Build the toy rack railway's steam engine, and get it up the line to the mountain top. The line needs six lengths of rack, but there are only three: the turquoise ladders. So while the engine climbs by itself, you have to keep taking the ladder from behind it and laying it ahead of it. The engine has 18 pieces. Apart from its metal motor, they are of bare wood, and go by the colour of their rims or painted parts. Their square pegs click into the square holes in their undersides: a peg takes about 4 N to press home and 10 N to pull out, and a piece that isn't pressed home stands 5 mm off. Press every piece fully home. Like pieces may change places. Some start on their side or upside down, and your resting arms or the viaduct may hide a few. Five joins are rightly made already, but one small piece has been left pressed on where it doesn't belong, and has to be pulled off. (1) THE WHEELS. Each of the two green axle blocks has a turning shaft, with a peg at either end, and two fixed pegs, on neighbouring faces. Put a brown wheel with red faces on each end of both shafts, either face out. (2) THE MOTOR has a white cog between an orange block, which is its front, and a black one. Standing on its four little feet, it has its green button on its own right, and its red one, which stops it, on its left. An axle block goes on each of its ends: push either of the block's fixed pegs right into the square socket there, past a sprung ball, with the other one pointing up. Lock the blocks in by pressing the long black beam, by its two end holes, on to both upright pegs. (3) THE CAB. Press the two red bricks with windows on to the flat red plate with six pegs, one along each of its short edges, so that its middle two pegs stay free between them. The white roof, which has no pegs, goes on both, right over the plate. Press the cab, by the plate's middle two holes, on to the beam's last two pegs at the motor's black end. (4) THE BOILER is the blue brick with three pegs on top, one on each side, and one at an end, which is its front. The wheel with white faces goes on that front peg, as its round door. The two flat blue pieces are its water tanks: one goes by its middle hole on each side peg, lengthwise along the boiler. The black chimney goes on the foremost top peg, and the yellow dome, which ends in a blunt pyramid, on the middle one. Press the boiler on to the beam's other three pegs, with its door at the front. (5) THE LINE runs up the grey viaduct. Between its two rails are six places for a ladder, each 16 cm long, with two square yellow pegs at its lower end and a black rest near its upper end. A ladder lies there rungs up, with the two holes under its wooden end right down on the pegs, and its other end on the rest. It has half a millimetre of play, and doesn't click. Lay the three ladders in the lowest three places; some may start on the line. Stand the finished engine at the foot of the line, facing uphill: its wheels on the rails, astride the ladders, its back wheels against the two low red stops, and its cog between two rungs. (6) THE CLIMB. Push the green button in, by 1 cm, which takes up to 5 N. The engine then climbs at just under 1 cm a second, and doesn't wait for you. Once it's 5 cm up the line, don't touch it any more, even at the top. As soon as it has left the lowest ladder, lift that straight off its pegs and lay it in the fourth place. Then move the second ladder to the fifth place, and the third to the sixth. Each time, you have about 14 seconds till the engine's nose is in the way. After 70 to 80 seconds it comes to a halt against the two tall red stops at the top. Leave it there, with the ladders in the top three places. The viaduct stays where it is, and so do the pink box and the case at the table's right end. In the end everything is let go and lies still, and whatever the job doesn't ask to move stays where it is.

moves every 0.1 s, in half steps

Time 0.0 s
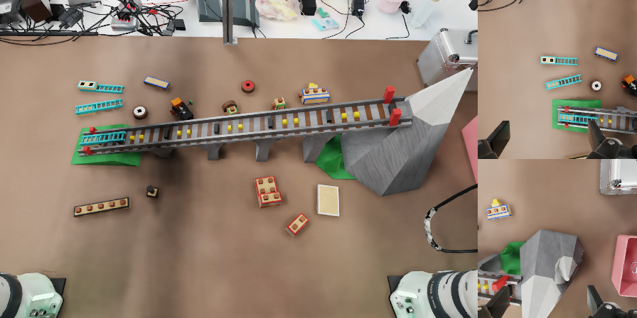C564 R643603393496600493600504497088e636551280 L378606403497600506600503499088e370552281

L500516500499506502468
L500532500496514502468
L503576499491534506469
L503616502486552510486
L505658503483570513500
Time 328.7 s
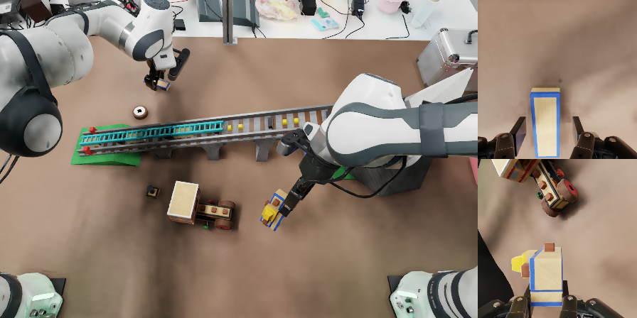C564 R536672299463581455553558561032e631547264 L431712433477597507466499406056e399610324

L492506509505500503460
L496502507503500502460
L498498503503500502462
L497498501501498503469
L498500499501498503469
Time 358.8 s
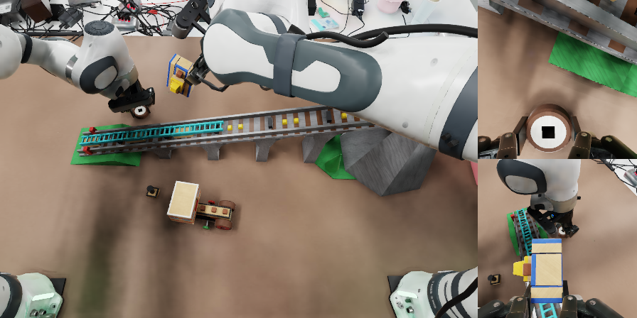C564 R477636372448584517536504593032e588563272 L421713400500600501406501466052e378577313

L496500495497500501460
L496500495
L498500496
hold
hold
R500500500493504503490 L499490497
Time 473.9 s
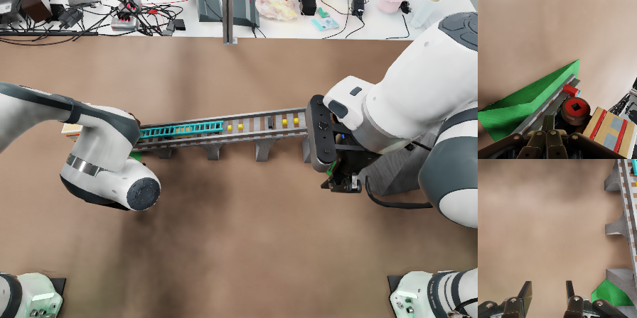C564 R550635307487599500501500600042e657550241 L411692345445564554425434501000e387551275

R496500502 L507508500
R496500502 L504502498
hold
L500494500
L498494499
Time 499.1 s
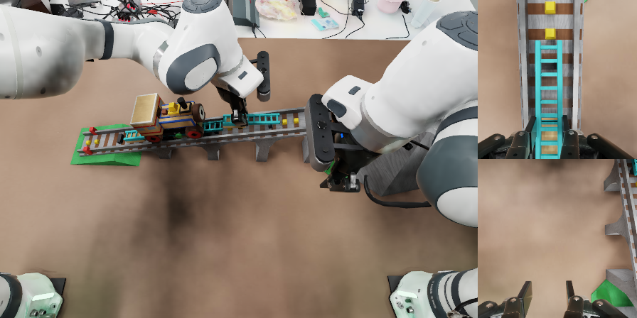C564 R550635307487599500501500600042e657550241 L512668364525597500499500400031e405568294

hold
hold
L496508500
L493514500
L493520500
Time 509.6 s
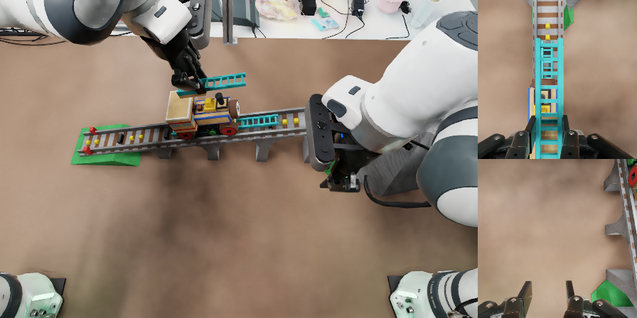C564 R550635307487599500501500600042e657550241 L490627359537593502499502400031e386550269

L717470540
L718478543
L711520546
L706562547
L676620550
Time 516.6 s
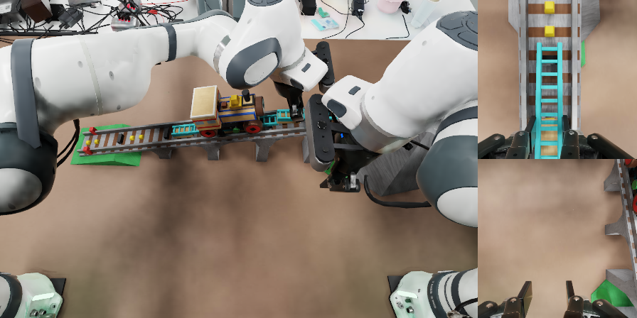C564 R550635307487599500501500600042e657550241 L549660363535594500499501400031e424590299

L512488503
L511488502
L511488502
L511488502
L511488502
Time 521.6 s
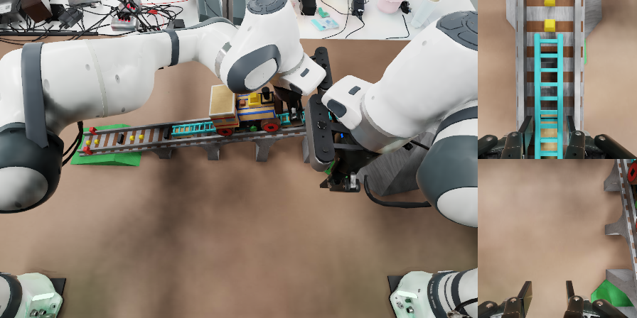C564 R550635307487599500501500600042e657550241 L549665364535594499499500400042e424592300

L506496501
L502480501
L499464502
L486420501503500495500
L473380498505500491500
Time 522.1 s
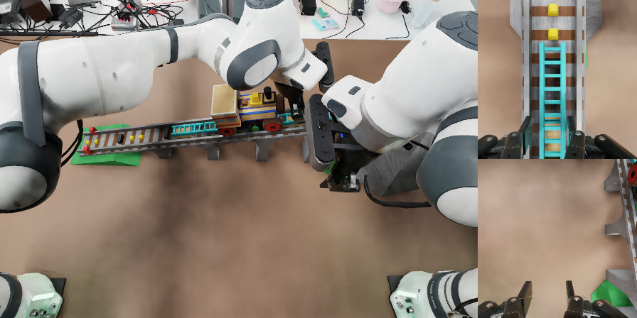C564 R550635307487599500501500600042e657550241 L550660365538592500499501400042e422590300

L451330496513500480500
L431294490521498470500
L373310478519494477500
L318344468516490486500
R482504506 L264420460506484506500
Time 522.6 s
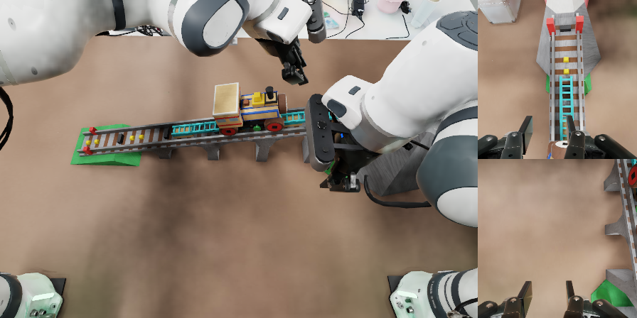C564 R550635307487599500501500600042e656550241 L540624367555583510501511401042e406569293

R465508511 L234480458498478518500
R414518525 L223524458493474526500
R366530537 L223540458490472527500
R311544551 L225540458489472529500
R272556557494502494500 L227534459489470529500
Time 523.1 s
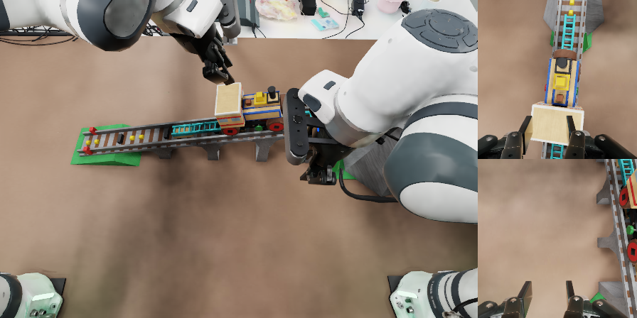C564 R537637313485599504501496600042e645548247 L497625365542590512512507401042e386550272

R247564560491502495500 L229526460488470528500
R237570561490502496500 L232520459489470526500
R234570562492502498500 L236518459488470523500
R237568561492502498500 L239518459489470521500
R250564562493502500500 L244520457487470520500
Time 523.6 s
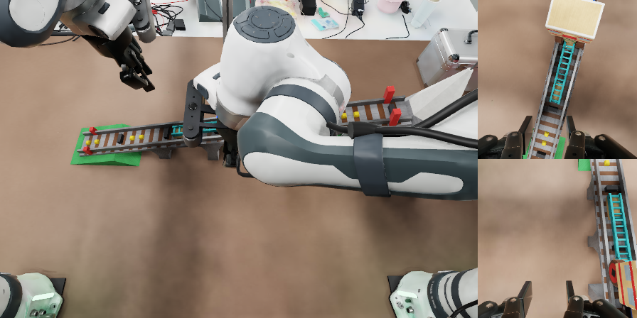C564 R500645323487599504501496600042e610550264 L455629363525596510525504403042e379546253

R265564562491502499500 L248520455487470520500
R310576594491502499500 L250520456487470520500
R350588626492502498500 L249520458489470521500
R407602661491502499500 L259520457491472523500
R451610686491500499500 L270520457491474523500
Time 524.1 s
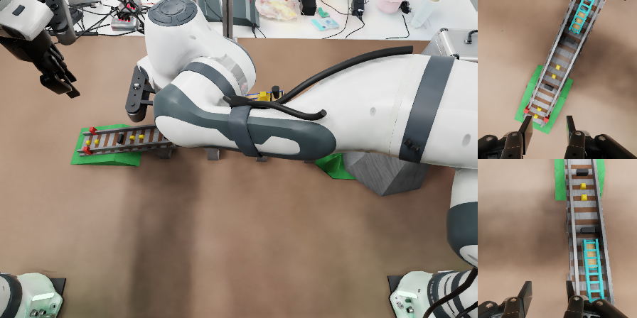C564 R471658346488599504503497600042e581574281 L407633360509599504541500409042e375546241

R481622653492498502500 L305516457491478518500
R494628609492498502500 L335512459492480516500
R491610546492496502500 L382508463495484511500
R479586504493494503500 L416504465498488508500
R473560483495494504500 L450502467497492505500
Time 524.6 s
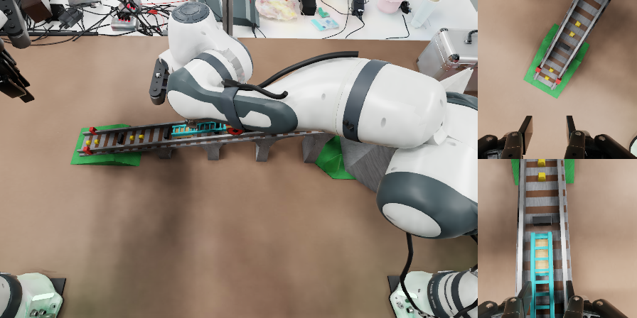C564 R474676367490599502504498600042e575589293 L383636358501600501550500413042e375546240

R474546477497494505500 L466498467498496503500
R478540479497496505500 L475496468
R482540480495496504500 L478496470
R483538478495496504500 L478496470
R483534478495496504500 L477496472
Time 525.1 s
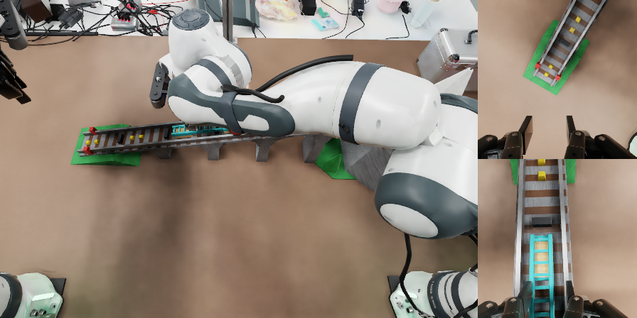C564 R473678367489599503503498600042e575590293 L381636357500600500550500413042e375546239

R482530480495496504500 L481496474
R483528478493496503500 L488498481
R483528478493496503500 L496498488
R483528478493496503500 L503500495
R485524482 L504502500
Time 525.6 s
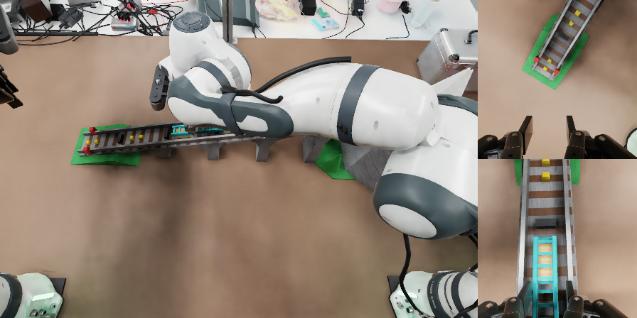C564 R473680365488599501502500600042e574591293 L379635354500600500551500414042e375547235

R487518490 L504502505
R492510498 L503502507
R496500502 L503502507
R499496506 L503502507
R500496504 L500502507
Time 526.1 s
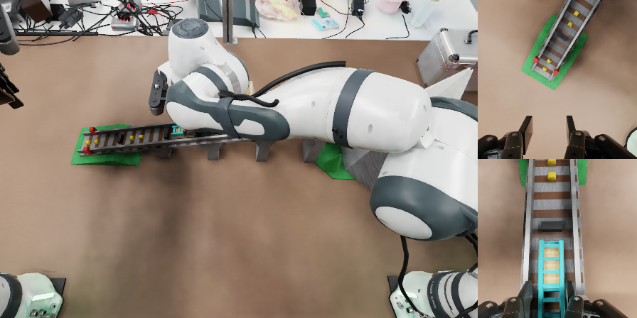C564 R471682363488599499502501600042e574592293 L379635354500600500551500414042e375547235

R500496504 L500502507
R500496504 L500502507
R501498503 L500502507
L503502507
L503500507
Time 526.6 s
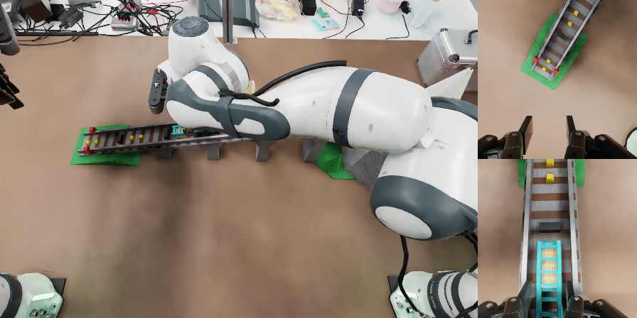C564 R471682364487599500502500600042e574592293 L379636354500600500551500414042e375547235

L502498508
L500498507
L500498504
hold
hold
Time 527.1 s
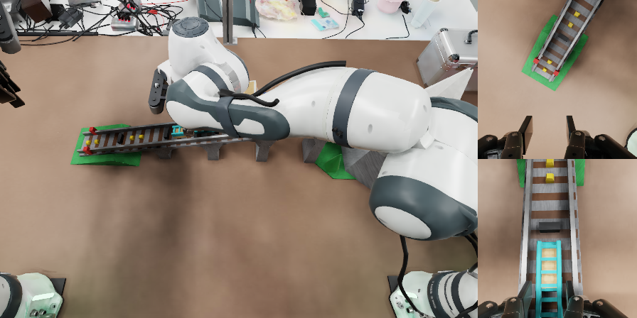C564 R471682364487599500502500600042e574592293 L379636354500600500550500414042e374547236

hold
R501500498500500500460
R503500499500500500460
R503500499500500500460
R503500499500500500470
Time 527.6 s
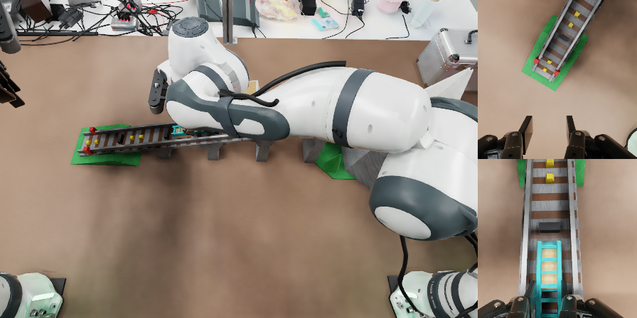C564 R471682364487599500502500600031e573592293 L379636355500600500551500414042e374547236

R498484499500500500470
R494468499500500500470
R481424500502500504490
R468386502505500508490
R447342502520500529490
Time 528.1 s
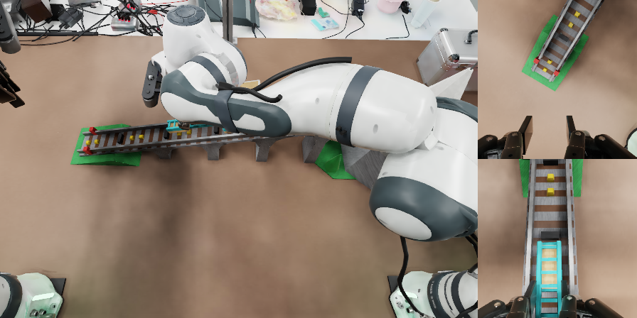C564 R467673365484599502501498600031e574590292 L379636355500600500551500414042e374547236

R431314502534502547490
R453296497541504558490
R491294485540504560490
R590338476521504534490
R673384471506502509490
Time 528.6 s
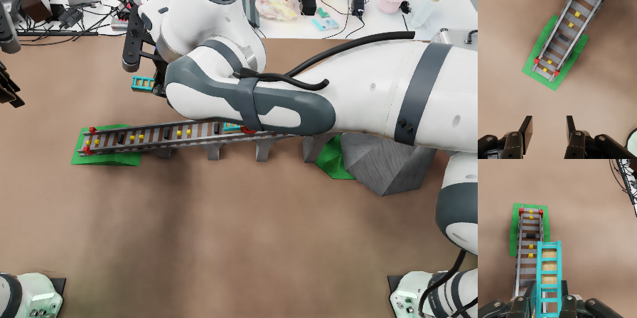C564 R458637368454586524506476597031e584572283 L379636355500600500551500414042e374547236

R730422470493500489490
R749440470487500483490
R753450463483498478490
R747452457481498477490
R740454458481498477490
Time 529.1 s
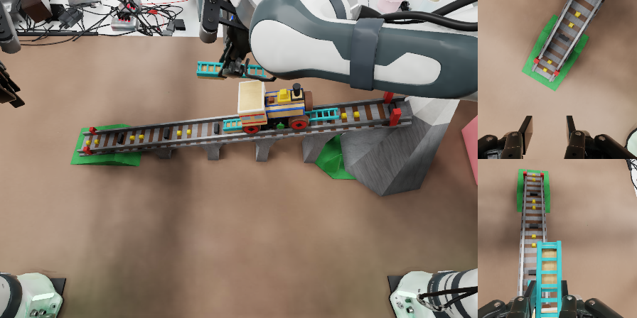C564 R501624368465592517505484599031e608554273 L379636355500600500551500414042e374547236

R734454459482498480490
R730454463485498479490
R730454466486498477490
R731460469487498475490
R732466474490498475490
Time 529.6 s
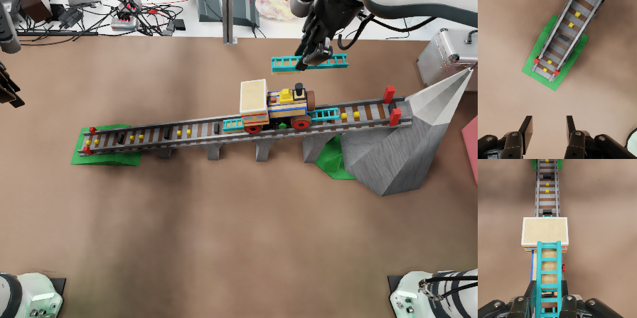C564 R542614365477597504503497600031e626547264 L379636355500600500551500414042e374547236

R727508478491498476490
R719548480495498478490
R689604480499498483490
R660642477500498488490
R617646478505498491490
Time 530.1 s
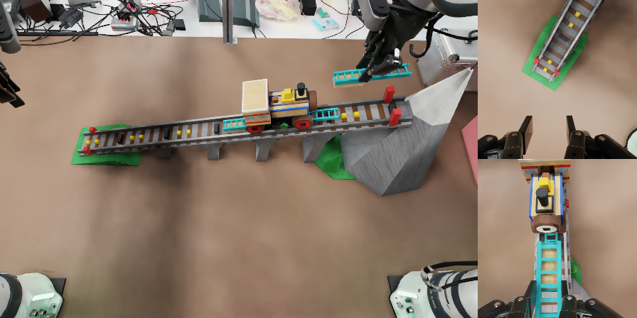C564 R577625364485599497503503600031e637546258 L379636355500600500551500414042e374547236

R588636479507498493490
R556598481509496494490
R538564484509496494490
R526530488509496494490
R520510491510496495490
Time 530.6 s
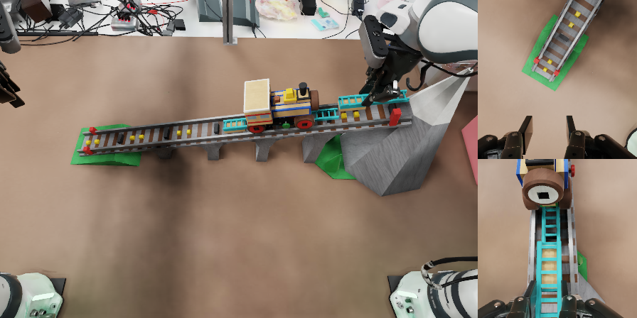C564 R585642363485599496503504600031e638546257 L379636355500600500551500414042e374547236

R518500494510496495490
R518498494510496495490
R519498493508496495490
R519500493508496495490
R514500492508498495490
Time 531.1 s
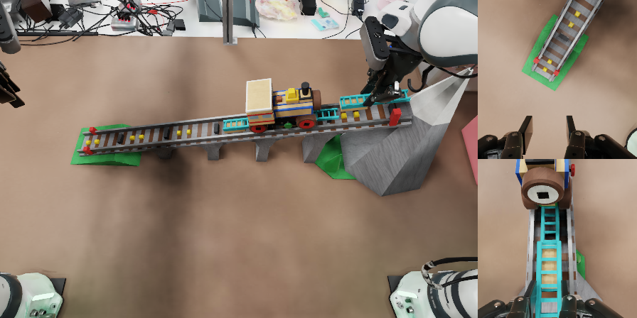C564 R586642363487599498502502600031e639546256 L379636354500600500551500414042e374547236

R510500492507498497490
R504498493
hold
hold
R500502504
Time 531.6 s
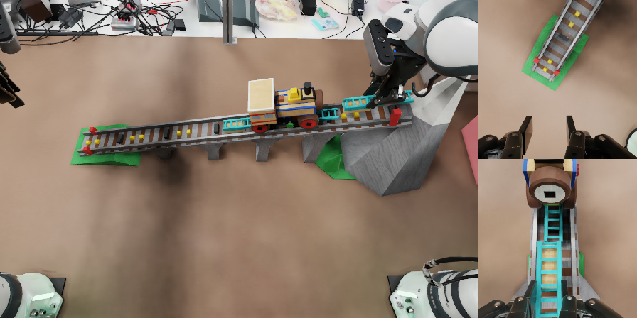C564 R587642361487599501500499600031e641546253 L379636354500600500551500414042e374547236

R499502506
R499504506
R499504506
R499504506
R499504506
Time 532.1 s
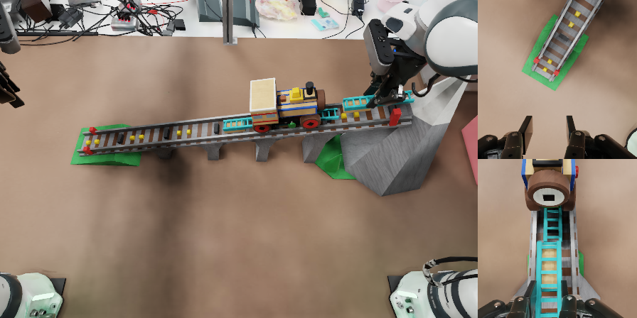C564 R587642361487599501501499600031e641546253 L379636354500600500551500414042e374547236

R499504506
R499502506
R498502503
R498498503
R498496503
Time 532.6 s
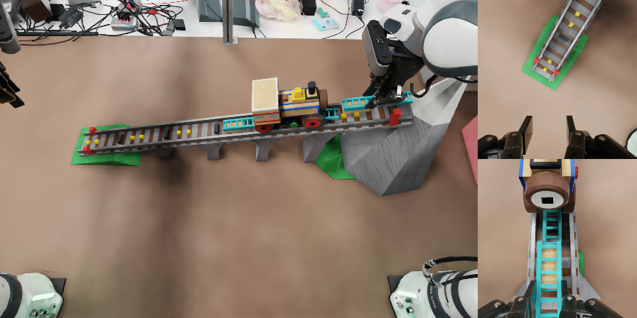C564 R587643362488599501501500600031e641546254 L379636354500600500551500414042e374547236

R498496503
hold
hold
R507504497
R512510496
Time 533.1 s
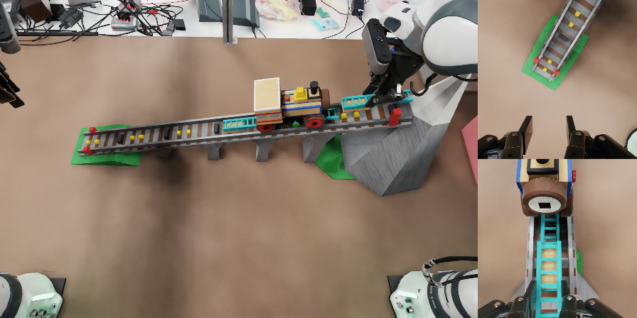C564 R587642362488599501501499600031e640546254 L379636354500600500551500414042e374547236

R509522496
R507532497
R504538498
R502538497
R502534497
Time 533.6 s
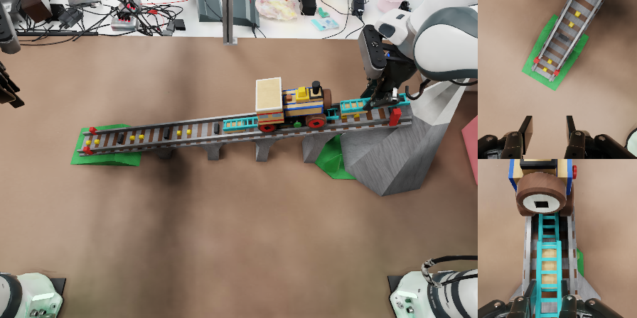C564 R587647363489599500502500600031e639546256 L379636354500600500551500414042e374547236

R503528495
R501522494
R502518492
R502512492
R502510492
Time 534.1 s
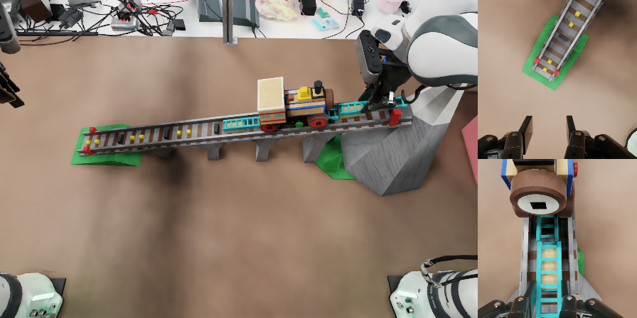C564 R587649363490599500502500600031e638546257 L379636354500600500551500414042e374547236

R504508493
R504506493
R504506493
R504506493
R502506492
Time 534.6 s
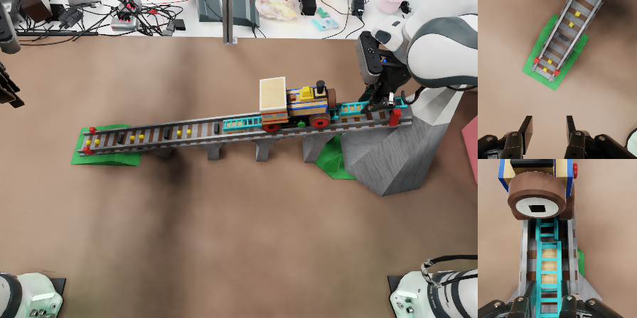C564 R588650363489599501502500600031e638546257 L379636354500600500551500414042e374547236

R500502493
R500500493
R500500493
R500500493
R498500492
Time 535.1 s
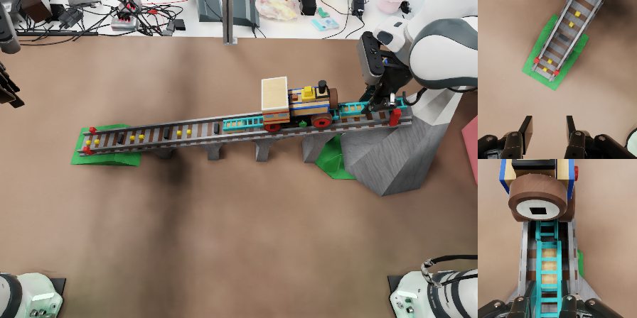C564 R588650363488599501501499600031e639546256 L379636354500600500551500414042e375547236

R498500492
R497500493
R496500495
R495500497
R495500497
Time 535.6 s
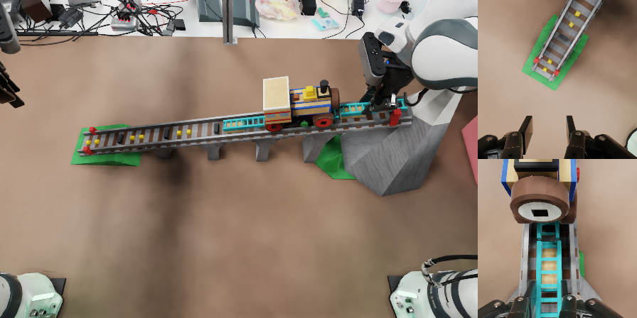C564 R588650362488599501501499600031e639546256 L379636354500600500551500414042e375547236

R495500497
R495494497
R496488500
R496486502
R496486502
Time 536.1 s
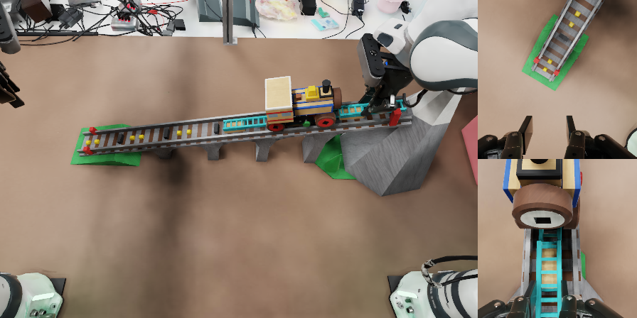C564 R588651362488599501501499600031e639546256 L379636354500600500551500414042e375547236

R496488502
R496488502
R496490502
R496494502
R499498506
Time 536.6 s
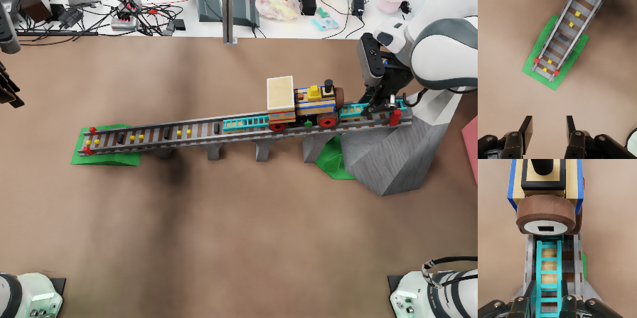C564 R587650361488599500500500600031e639546256 L379636354500600500551500414042e375547236

R499500506
R500502507
R500504507
R503504507
R505506508
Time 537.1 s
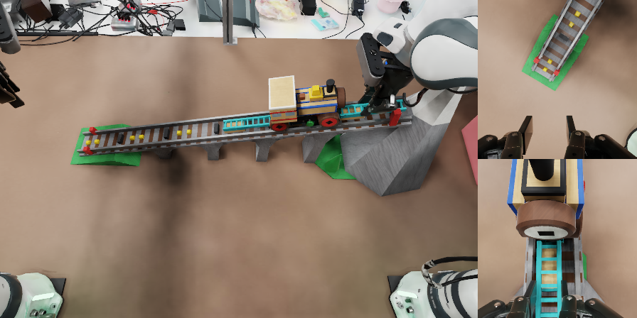C564 R587650361487599500500500600031e639546256 L379636354500600500551500414042e375547236

R505506508
R505504508
R505504508
R503504507
R503504507
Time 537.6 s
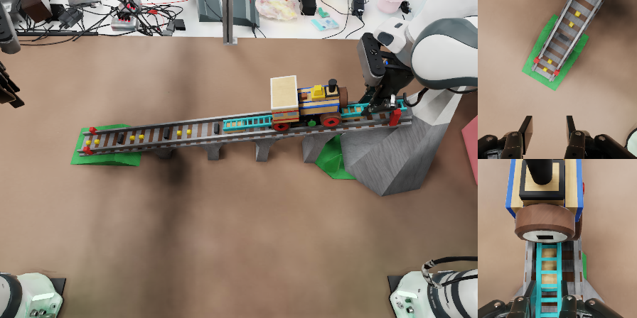C564 R587650361487599500501500600031e639546256 L379636354500600500551500414042e375547236

R503504507
R501504506
R501504506
R501504506
R501504506
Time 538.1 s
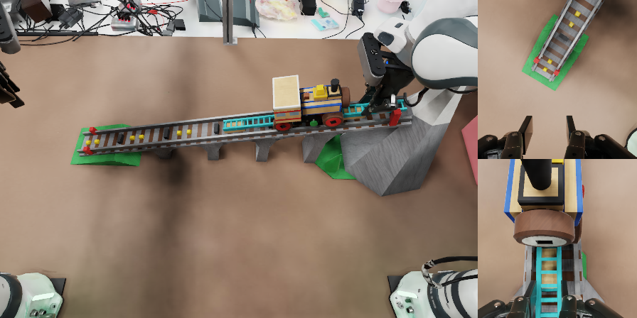C564 R587650361487599500501500600031e639546256 L379636354500600500551500414042e375547236

R501504506
R501504506
R501504506
R501502503
hold
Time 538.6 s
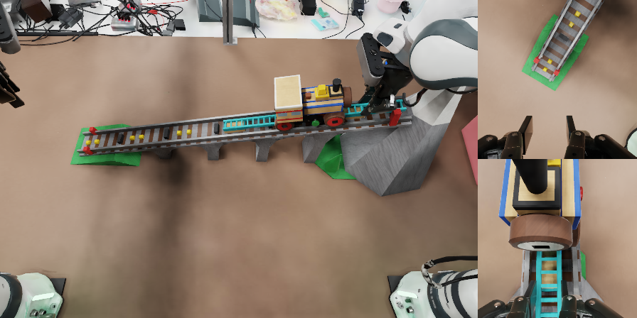C564 R587650362488599500501500600031e639546256 L379636354500600500551500414042e375547236

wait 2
R497492501
R497488501
R497488501
R497488501
R496490502
R496490502
R496492502
R494496501
R496498500
R496500500
R496502500
R497504501
R498504499
R499506497
R499504497
R499504497
R499504497
R499504497
R499504497
R499504497
R499504497
R499504497
R499504497
R499504497
R499504497
R499504497
R499504497
R499504497
R499504497
R500508496
R502514497
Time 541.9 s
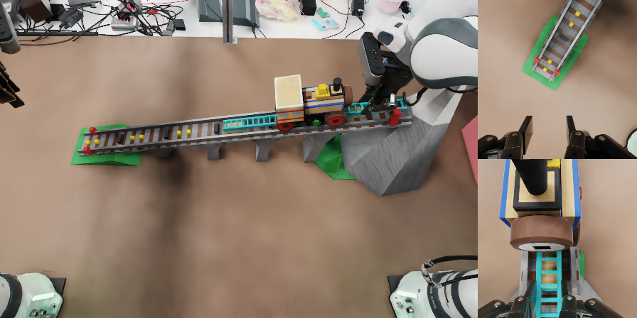C564 R588650362488599501501500600031e639546256 L379636354500600500551500414042e375547236

R502512497
R501510498
R501510498502500501514
R501508498502500501512
R501508498502500501512
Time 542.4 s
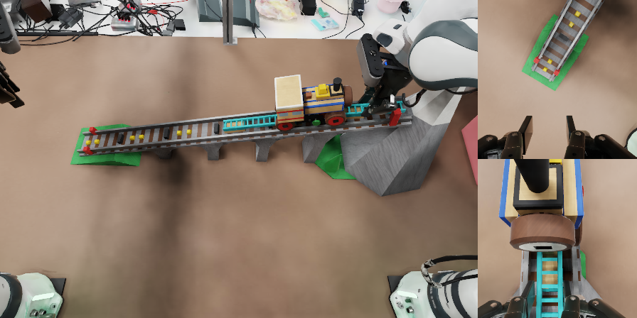C564 R588651362488599500501500600040e639546257 L379636354500600500551500414042e375547236

R500506500502500501506
R504500505
R503494507
R504492505
R504494505
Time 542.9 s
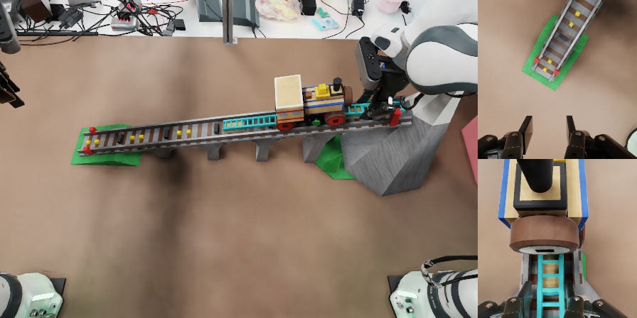C564 R587653362488599501501499600043e639546257 L379636354500600500551500414042e375547236

R505494503
R503494502
R502494501
R497480501
R493468500
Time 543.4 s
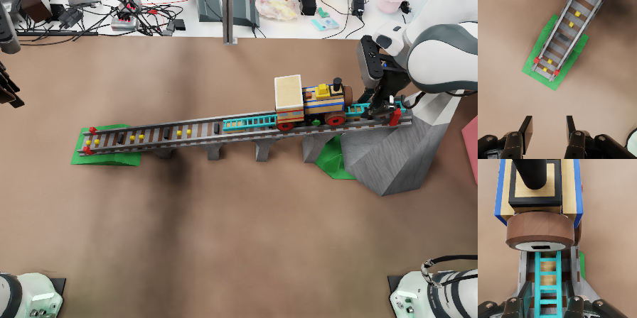C564 R588652363487599502502499600043e639546256 L379636354500600500551500414042e375547236

R483432497502498501500
R476402493503498502500
R465360488515498507500
R457332485526500511500
R462318470530500512500
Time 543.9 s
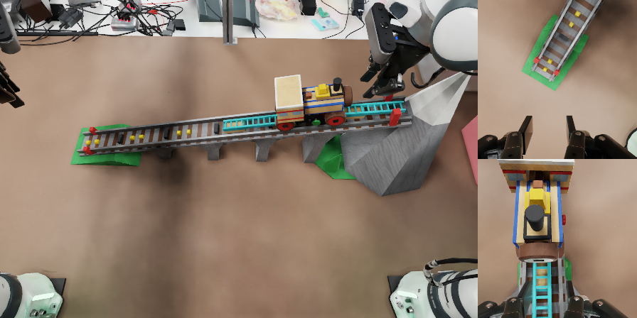C564 R582631365481598511502490599043e643547250 L379636354500600500551500414042e375547236

R474316454534500509500
R500336425527500505500
R518356403520500503500
R532396398510500499500
R541426403507502497500
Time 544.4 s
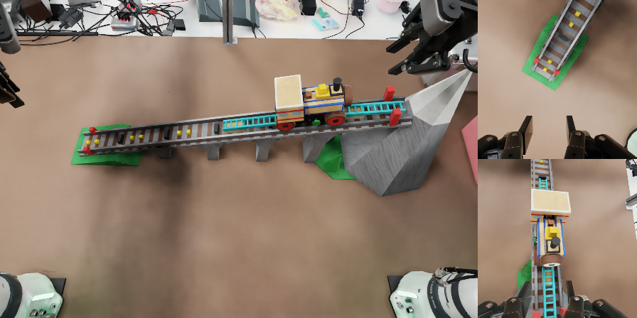C564 R580601353474594524502476597043e656551233 L379636354500600500551500414042e375547236

R536462426503502495500
R531486446502504492500
R522504469501504491500e506512471
R517512484501504491500
R514514492501504491500
